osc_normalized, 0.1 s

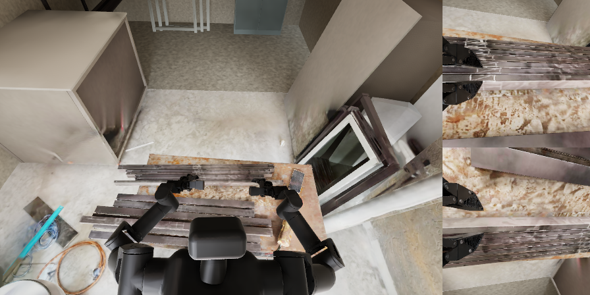R 543 -208 80, 53 37 -77, 82 3 58, 40. L 559 137 70, 56 -32 -77, -82 -4 -58, 24. Camera -85 -14 1231, 62 1 -79, 3 -100 2

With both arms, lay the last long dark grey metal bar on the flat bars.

[0.018, -0.001, -0.037, 0.000, 0.000, 0.000, 0.24, -0.002, -0.001, -0.042, 0.000, 0.000, 0.000, 0.56]
